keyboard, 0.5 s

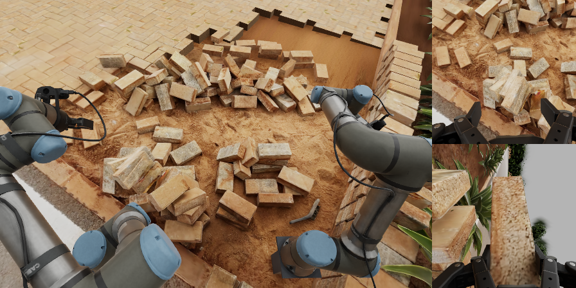R 731 769 454, 50 5 -87, 3 -100 -4, 60. L -488 644 510, 1 87 49, 100 -2 2, 88. Camera 1360, 1 82 57, 100 -1 0

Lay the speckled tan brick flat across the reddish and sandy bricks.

R> d11 f16 s13 x41
